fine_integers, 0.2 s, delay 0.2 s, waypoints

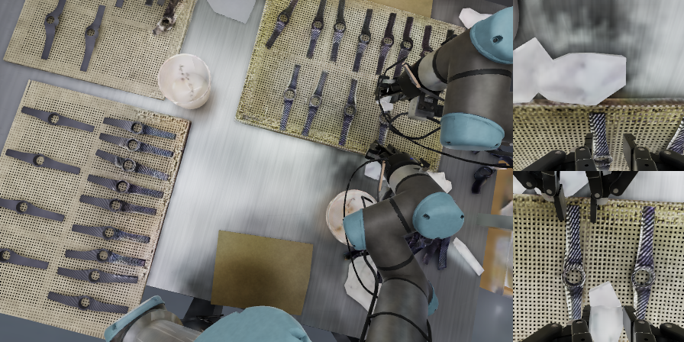R 772 -86 99, 13 0 -99, -1 100 0, 37. L 653 -123 49, 60 -4 -80, 6 100 -1, 36. Camera 443 226 708, 10 -2 -99, 20 -98 4
77174,-8620,9944,-153,30154,47,3743,65289,-12301,4883,750,24947,-343,3615

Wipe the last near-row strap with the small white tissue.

76739,-9029,10080,-153,30143,52,0,65379,-12913,4641,797,24947,-282,3621
